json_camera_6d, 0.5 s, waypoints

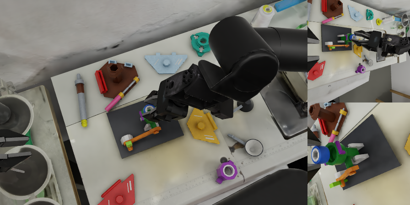R -9 15 691, -53 22 82, -13 93 -34, 31. L -228 79 466, 68 4 74, 31 89 -33, 21. Camera 799, 0 -35 -94
{"right": {"position": [-0.009, 0.015, 0.691], "rotation": [0.839, 0.281, 0.466, -0.126, 0.934, -0.336], "gripper": 0.031}, "left": {"position": [-0.228, 0.079, 0.466], "rotation": [0.667, -0.454, -0.591, 0.313, 0.890, -0.331], "gripper": 0.021}}

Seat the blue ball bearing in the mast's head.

{"right": {"position": [-0.008, 0.016, 0.697], "rotation": [0.841, 0.282, 0.462, -0.125, 0.931, -0.342], "gripper": 0.000}, "left": {"position": [-0.228, 0.079, 0.466], "rotation": [0.667, -0.454, -0.591, 0.313, 0.890, -0.331], "gripper": 0.022}}
